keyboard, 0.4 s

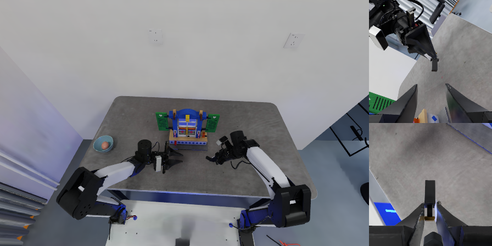R 158 742 364, -62 77 11, 64 43 64, 11. L -11 702 351, 98 16 5, -11 82 -56, 32. Camera 890, 1 77 64, 100 -1 0

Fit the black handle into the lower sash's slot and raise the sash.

R> a41 r17 s8 k2 q8 j3 x11 L> x1
